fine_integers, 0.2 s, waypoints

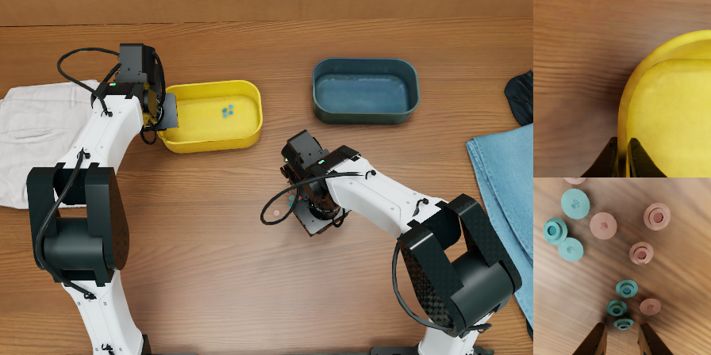R 276 -80 15, -2 -2 -100, 53 -85 1, 18. L 490 242 51, 38 3 -93, 8 -100 0, 4. Camera 31 29 905, 35 -1 -94, -3 -100 0
27600,-8021,1499,30106,8542,-309,1834,49030,24181,5150,-30655,-1159,-6010,424

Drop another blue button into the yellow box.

27573,-8016,1505,30109,8540,-318,1268,49051,24175,5139,-30657,-1163,-6024,90
